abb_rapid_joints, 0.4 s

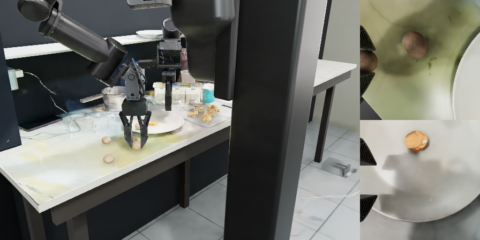R joints 93 -144 -61 -111 -127 41 -47, 287 -109 63, 1 0 -100, 67 -74 1, 39. L joints 91 132 37 -133 111 25 52, 146 185 34, 0 0 -100, -71 -70 0, 29. Camera -658 817 517, 64 -68 -36, -73 -69 1
T_ROB_R: MoveAbsJ [93.0,-144.3,-60.5,-111.0,-126.8,41.3,-47.3], vmax, fine, tool0;
T_ROB_R: g_MoveTo 39.2;
T_ROB_L: MoveAbsJ [90.6,132.1,36.5,-133.4,110.8,24.7,51.9], vmax, fine, tool0;
T_ROB_L: g_MoveTo 29.3;

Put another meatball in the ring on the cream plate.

T_ROB_R: MoveAbsJ [89.0,-122.3,-55.7,-118.3,-112.1,47.4,-36.0], vmax, fine, tool0;
T_ROB_R: g_MoveTo 39.9;
T_ROB_L: MoveAbsJ [88.6,144.5,46.5,-131.2,128.6,23.3,57.4], vmax, fine, tool0;
T_ROB_L: g_MoveTo 22.4;
